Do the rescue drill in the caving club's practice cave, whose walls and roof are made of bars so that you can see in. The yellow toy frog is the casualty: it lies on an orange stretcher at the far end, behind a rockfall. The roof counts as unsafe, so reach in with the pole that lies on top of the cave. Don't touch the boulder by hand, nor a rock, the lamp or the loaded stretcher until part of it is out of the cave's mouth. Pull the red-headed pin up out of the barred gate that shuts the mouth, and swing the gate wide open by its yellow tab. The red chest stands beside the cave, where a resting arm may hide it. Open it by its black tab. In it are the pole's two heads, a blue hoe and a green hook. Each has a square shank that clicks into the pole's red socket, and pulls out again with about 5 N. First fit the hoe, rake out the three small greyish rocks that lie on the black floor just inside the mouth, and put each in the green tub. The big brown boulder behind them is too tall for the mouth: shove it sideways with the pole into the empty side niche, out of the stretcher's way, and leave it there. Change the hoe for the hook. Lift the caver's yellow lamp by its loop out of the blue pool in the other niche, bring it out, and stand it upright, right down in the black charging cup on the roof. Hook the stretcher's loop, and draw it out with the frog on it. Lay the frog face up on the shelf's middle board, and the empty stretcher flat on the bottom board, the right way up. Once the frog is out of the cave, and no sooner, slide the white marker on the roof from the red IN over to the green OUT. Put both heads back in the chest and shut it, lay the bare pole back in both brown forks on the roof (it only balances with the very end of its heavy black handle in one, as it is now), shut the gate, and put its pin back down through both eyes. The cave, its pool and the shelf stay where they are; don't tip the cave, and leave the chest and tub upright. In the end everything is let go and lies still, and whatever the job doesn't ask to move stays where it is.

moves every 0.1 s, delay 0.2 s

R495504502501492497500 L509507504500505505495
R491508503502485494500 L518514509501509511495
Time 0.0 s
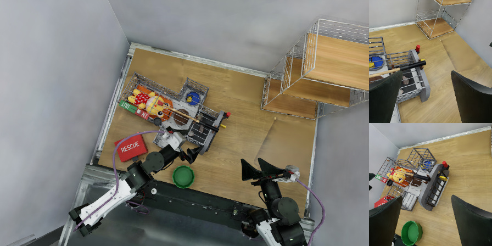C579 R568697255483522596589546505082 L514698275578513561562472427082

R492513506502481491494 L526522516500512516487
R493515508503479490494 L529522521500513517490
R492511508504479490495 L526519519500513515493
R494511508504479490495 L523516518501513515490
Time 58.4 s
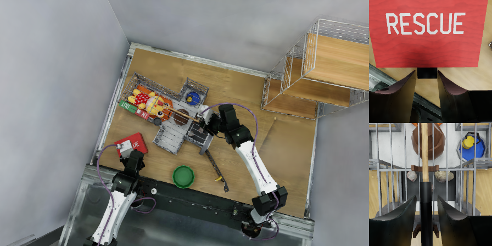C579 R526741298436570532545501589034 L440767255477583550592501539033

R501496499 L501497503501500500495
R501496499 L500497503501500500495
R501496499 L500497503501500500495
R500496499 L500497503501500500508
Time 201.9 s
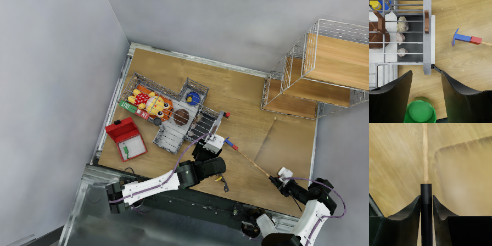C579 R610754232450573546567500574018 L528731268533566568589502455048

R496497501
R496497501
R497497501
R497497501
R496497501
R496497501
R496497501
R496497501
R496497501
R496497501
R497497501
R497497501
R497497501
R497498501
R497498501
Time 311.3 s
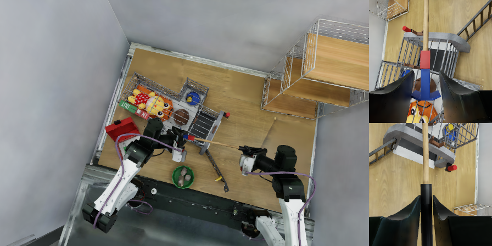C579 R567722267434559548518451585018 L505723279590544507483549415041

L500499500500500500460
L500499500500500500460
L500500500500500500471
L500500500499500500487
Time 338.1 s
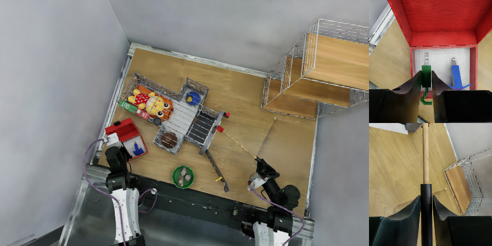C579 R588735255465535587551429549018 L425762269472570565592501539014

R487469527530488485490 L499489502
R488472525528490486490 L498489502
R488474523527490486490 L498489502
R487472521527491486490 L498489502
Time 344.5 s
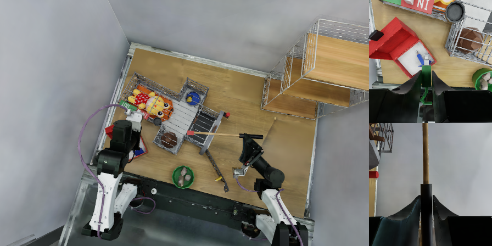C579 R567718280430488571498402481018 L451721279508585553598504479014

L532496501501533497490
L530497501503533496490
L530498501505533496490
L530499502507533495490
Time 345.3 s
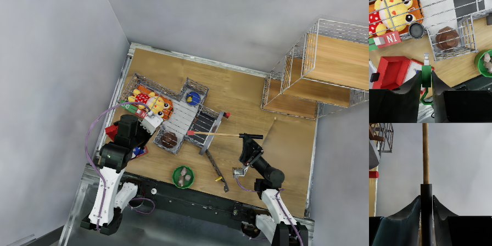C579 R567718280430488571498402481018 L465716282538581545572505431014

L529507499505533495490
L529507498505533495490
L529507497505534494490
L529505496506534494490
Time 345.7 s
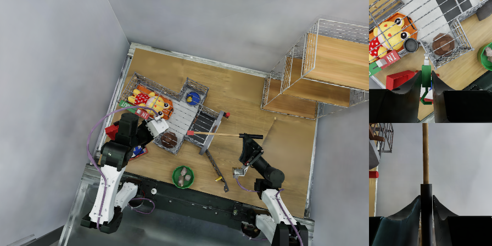C579 R567718280430488571498402481018 L469716283549577541555509417014

L529504495506534493490
L529502495506533493490
L529501494506533493490
L532499494505531493490
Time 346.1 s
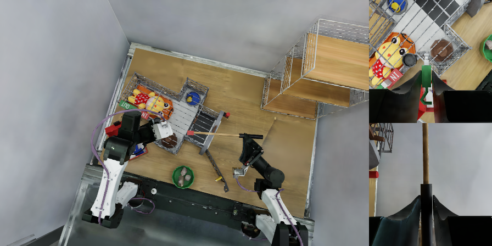C579 R567718280430488571498402481018 L475717285561574529528514405014

L534498494504528493490
L528499493502521493490
L526499492500515494490
L523499491498509495490
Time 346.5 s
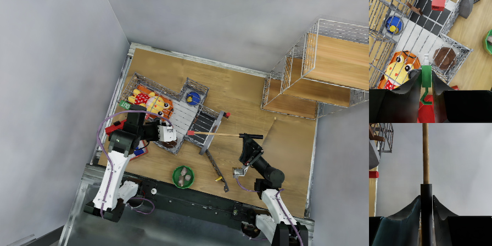C579 R567718280430488571498402481018 L482717287568571518504521402014

L524499492498507495490
L521499495498506495490
L517500496497503496490
L516502495496503497490
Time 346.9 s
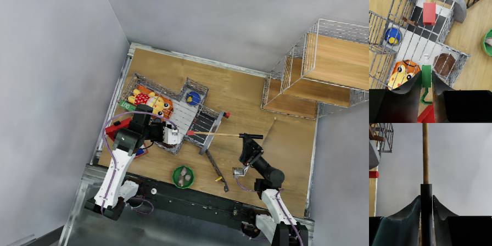C579 R567718280430488571498402481018 L487717285570570513496523403014

L516502494496502497490
L516502494496502497490
L514503495496501498490
L511504496496501498490
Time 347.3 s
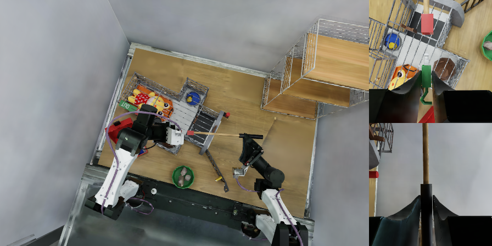C579 R567718280430488571498402481018 L491717285572569512494522403014

L508504497497501499490
L505504498497501499490
L504504497497501499490
L504504497497501499490
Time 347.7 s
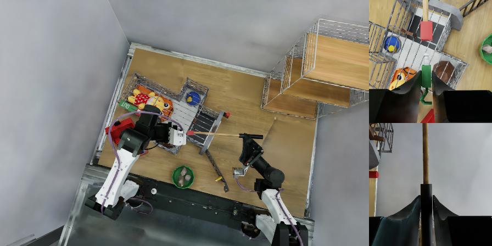C579 R567718280430488571498402481018 L493717284572568511494522403014

L505504497497501499490
L505504497497501499490
L505504497497501499490
L504504496497501499490
L504504497497501499490
L504504496497502499490
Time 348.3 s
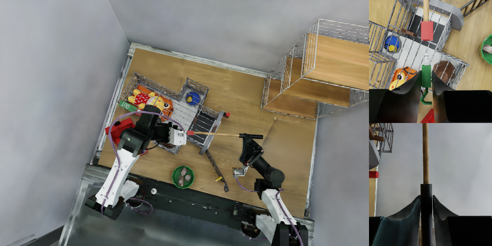C579 R567718280430488571498402481018 L493717285572569512495522403014

L504504496497502499490
L504504496497502499490
L504504496497502499490
L504504496497502499490
L504504496497502499490
L504503496497502498490
L503502496498501498490
L502501496
L502501497
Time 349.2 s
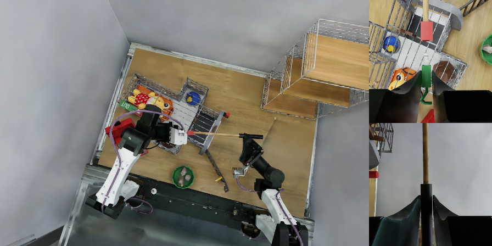C579 R567718280430488571498402481018 L493718285572569511494521402014

L502501496
L502501496
L502501496
L502501497
L502501497
L502501497
L501501497
L501502497
L501502497
L501502497
L501502497
L501502497
L501502497
L500500497
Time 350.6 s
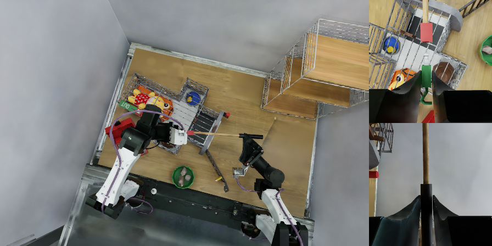C579 R567718280430488571498402481018 L494718284572568510494520402014

L500500498
hold
L502499498
L503499499
L506498499499501498490
L507498501
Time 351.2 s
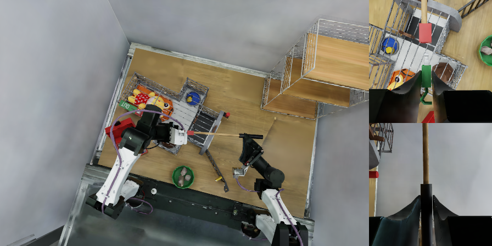C579 R567718280430488571498402481018 L494718284573568509494520402014

L508498502
L510498502499501498490
L508497502
L505496503
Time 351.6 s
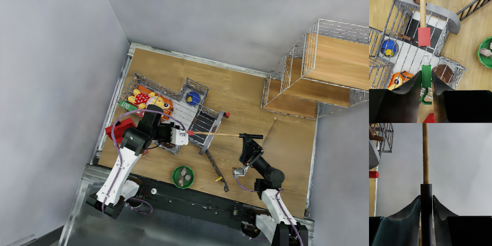C579 R567718280430488571498402481018 L496718284573568508493519402014

L503496503
L502495503
L502495503
L502495503
L502496503
L502496503
L502495503
L502495503
L502496503
L501495503
L501495503
L501495502
L501495503
L501495503
L501496503
L501495503
L501495503
L501496503
L501495503
L501495503
L501496503
L501496503
L501496503
L501496503
L501495503
L501495503
L501496502
L501496502
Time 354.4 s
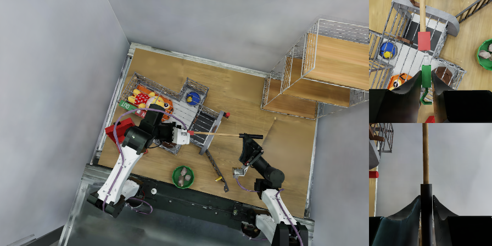C579 R567718280430488571498402481018 L497719284574567507493518402014

L500496502
L500496502
L500496501
L500496501
L500496502
L500496502
L500496502
L500496501
L500496502
L500496501
L500497501
L500497501
L500497501
L500497501
L500498501
L500497501
L500498501
L500498501
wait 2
L501498501
L502498501
L503499501
L505500500501500500490
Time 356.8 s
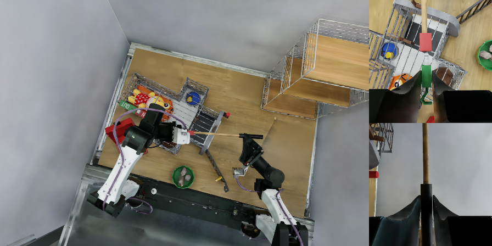C579 R567718280430488571498402481018 L497718284574567507493518402014

L506500500
L506500500502500501490
L505501500
L506501500
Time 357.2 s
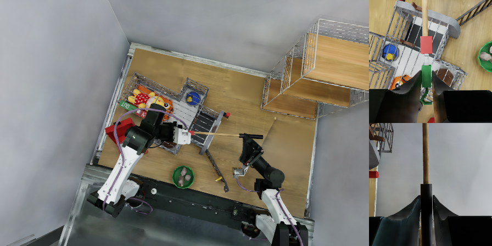C579 R567718280430488571498402481018 L498717284575566507493519402014

L505501500
L505501500
L504501500
L504501500
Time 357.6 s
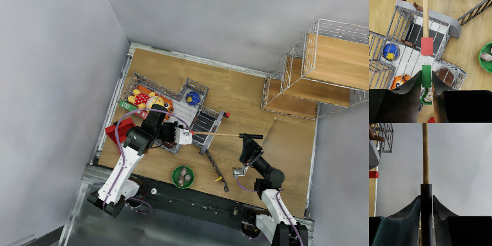C579 R567718280430488571498402481018 L499717284574567508494519402014

L504501499
L503501499
L502501500
hold
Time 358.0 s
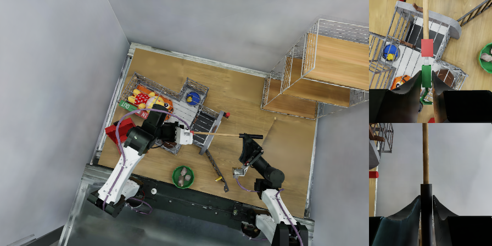C579 R567718280430488571498402481018 L500717284574567508493519402014

hold
hold
hold
hold
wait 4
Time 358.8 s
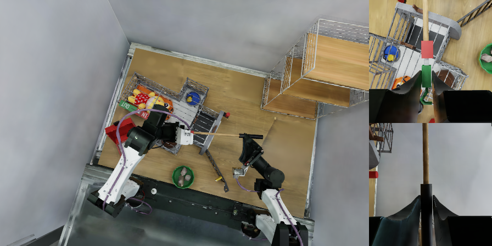C579 R567718279430488570498402481018 L500717284574566508493520402014

hold
R492501496500495499490 L507497498502501499490
R484501492500491499490 L516492496503503497490
R477502488500487498490 L523487495503506494490
R472502484500484497490 L528483494503508490490
R467503481500481497490 L532479493503510487490
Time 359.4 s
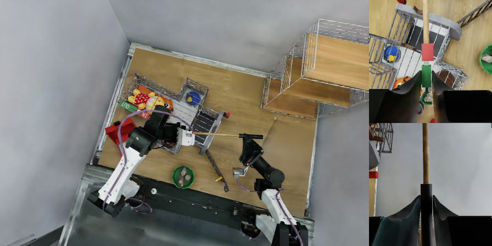C579 R566718279430488570498402481018 L501717284574567509493521403014

R463503478500479497490 L535475494504511485490
R460503476500477496490 L540473493505513483490
R457504474500475496490 L544471492506515482490
R456503472500474496490 L546469491506516481490
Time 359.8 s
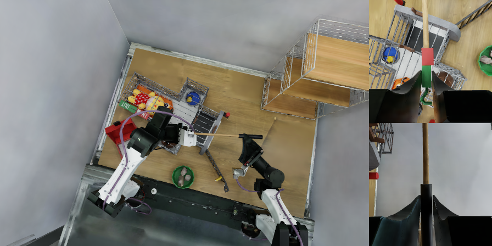C579 R566718279429488570498402481018 L503717283573567509493520402014

R455503471501473496490 L549468491506517480490
R454503471501473496490 L548467490507517479490
R454502471501473496490 L547467490507518479490
R462501477501478497490 L539473492506514483490
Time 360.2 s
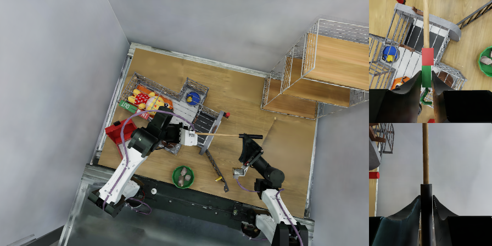C579 R566718279430488570498402481018 L503718283573568510494520402014

R471501483501483498490 L531479495505511487490
R479500488501488498490 L522484497504508491490
R485499492501492499490 L515488498503506494490
R490499495501495499490 L509492499502504496490
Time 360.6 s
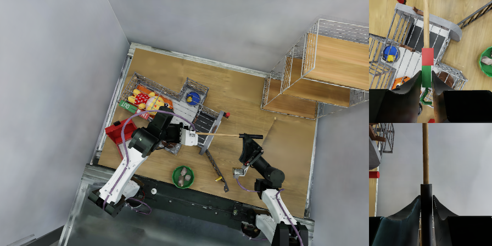C579 R567718279430488570498402481018 L503718284572568510494520402014

R490499495501495499490 L509492499502504496490
R495498497501498500490 L505494500502502498490
R499498499501500500490 L502497500501501500490
R501498501501501500490 L499498500501500501490
R503498501501502500490 L497499501501500502490
R505498502501503501490 L494500501501499503490
R506498503501503501490 L493501501501499503490
R503498501501502500490 L496499501501500502490
R499498500501500500490 L499498500501500501490
R498498499 L500497500
R499498500 L500498500
L499498500
L499497500
L500497500
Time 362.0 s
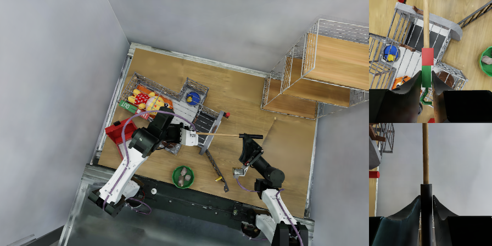C579 R567718280430488570498402481018 L503718284572569510494521402014

L499497500
R500498500 L499497500
L499497500
L500497500
R500498500 L500497500
L500497500
L499497500
L499497500
L499498500
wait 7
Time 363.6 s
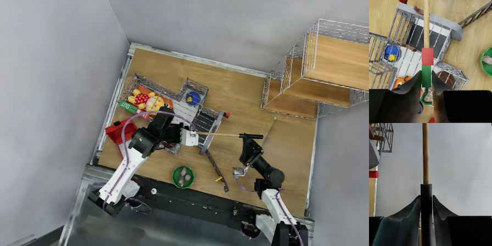C579 R567718280430488571498402481018 L503717284572569511495522403014

hold
hold
L500501499500501500526
L500501499500501500526
L500501499499501500524
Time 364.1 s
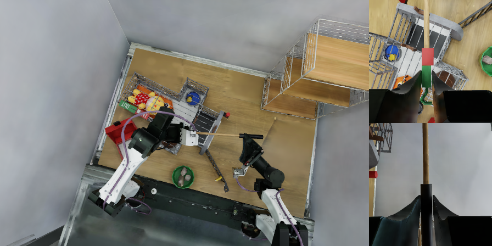C579 R567718280430487570498402480018 L503717284572569511495522403015

hold
hold
hold
hold
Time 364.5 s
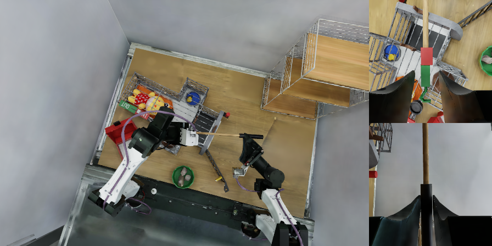C579 R567718280430487571498402480018 L503717284571569511494521402039

hold
hold
hold
hold
L495496496499500501500
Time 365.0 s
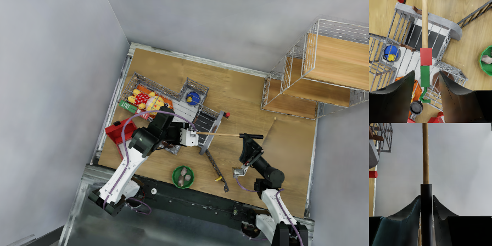C579 R567718280430487571498402480018 L503717284571569510494521402039

L490492491497501502500
L486485488497501502500
L483480488496501502500
L483477493498499501500
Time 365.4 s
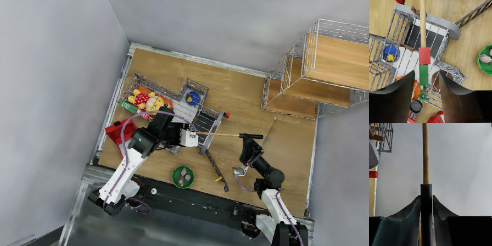C579 R567718280430488571498402480018 L503717283571569509493520402039

L485475498499498500500
R507511495492502503490 L492485509500491498500
R514523491485504506490 L498495518500485498500
R522530483479507510490 L502506524497479497500
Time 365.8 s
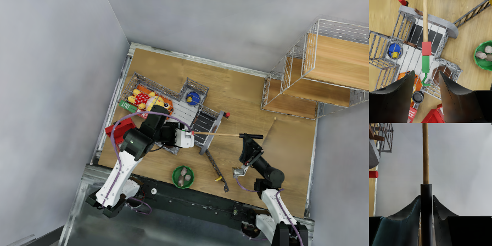C579 R567718280430488571498402481018 L499708282572569510493521403039

R529531478477510512490 L503510530497474497500
R523523483482508510490 L501510525497477499500
R522524483481508510490 L501510526498476499500
R521529482478509511490 L501509526498475499500
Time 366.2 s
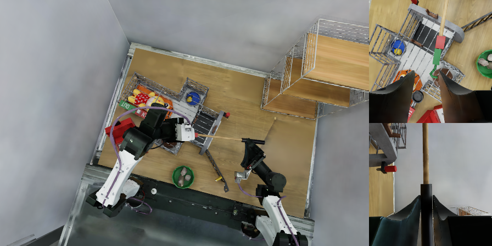C579 R572725274435495576504400497018 L499707286572567518508519402039

R522534477475509512490 L502514528496472499500
R520534474475509513490 L502516529496470499500
R516530476476507512490 L502517531496469498505
R513530477477506512490 L502519532495468499505
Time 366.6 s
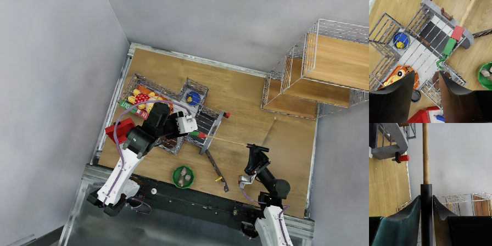C579 R578729268442501582513401511018 L500709291568567530527515405039

R510526478478504511490 L502518533496468498505
R508521478480504511490 L502517533496468498500
R506517479481503511490 L501516532497468498500
R506511479482503511490 L501514532497467498500
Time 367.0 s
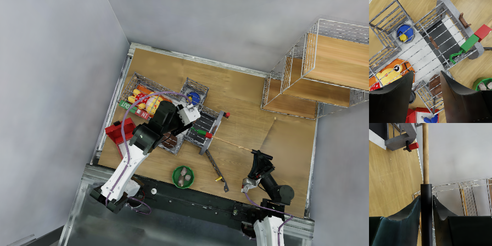C579 R584733262450510586523406524018 L502714297560569541549509413044

R505505479484503511490 L501513532497467498500
R505501479484502511490 L501511532498467498500
R502500478485502511490 L502506534500468496500
R501501477484501511490 L504501536503468495500
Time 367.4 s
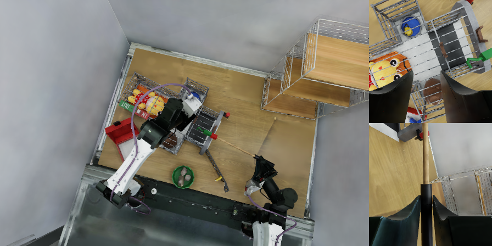C579 R588737256456519588533412536018 L503720303549572549568503427044

R499499476485501511490 L505506535504471495505
R498500476484501512490 L507513534505475495505
R497498476484501511490 L503523522504483498500
R496496476485501512490 L499530511503489500500
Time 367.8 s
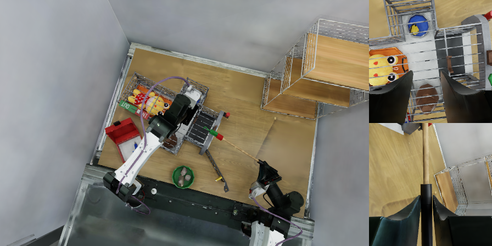C579 R591736251460526588541419542018 L505724309538574555582500443045

R496494476485501512490 L495525505503492501500
R495495476484501513490 L496513504503494501500
R494494476483501515490 L498498508506494499500
R492493477483501516490 L499493509507494499500
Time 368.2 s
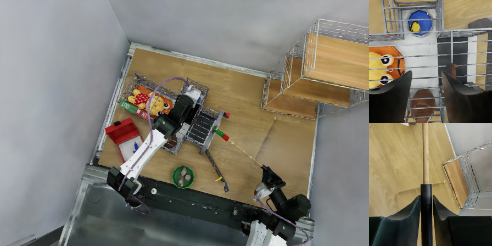C579 R595735245466536587552430549018 L506734311533576556587499451049

R493490476483502516490 L498494508506494499500
R492488476483503516490 L497495506505495499500
R494486476481504517490 L496496506505495499500
R495485476480506517490 L496496506505495500500
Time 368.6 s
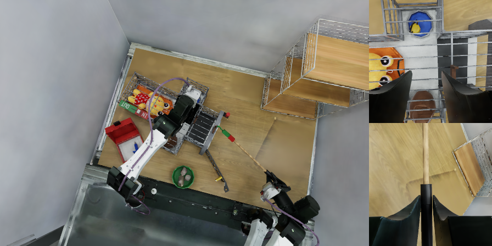C579 R598733239469547582562445555018 L506734312533575557587499451049

R497488477478506516490 L496496505505495500500
R498491478478505516490 L496496505504495500500
R497505479480502515490 L496496505504495500500
R497518481483501515490 L496496505504495500500
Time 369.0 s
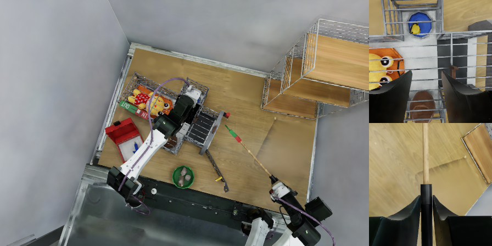C579 R600728234470557577571459558018 L506734312533575557587499451049

R493531483486498514490 L496496505504495500500
R491537486489496513490 L496496505504495500500
R489542487490495513490 L496496505504495500500
R489542488491496512490 L497497503504496500500
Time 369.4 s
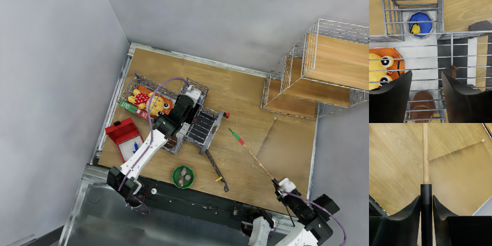C579 R603733230466567566576479561018 L506734312533575558588499452049

R490537490493496512490 L498498501503498500500
R490532491494497511490 L498498500
R490526493495498511490 L499496500
R490517495497498509490 L499495500
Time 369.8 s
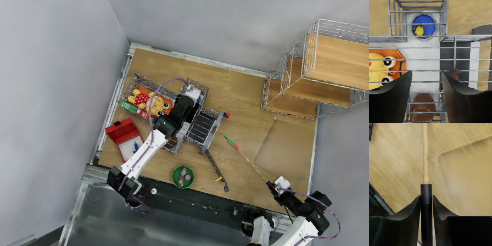C579 R602745227460571558575490565018 L506734313530574560589501454049

R491513496498498508490 L498495499
R492511497498499507490 L498496499
R492512497498499507490 L498495499
R492511496498499507490 L498495499
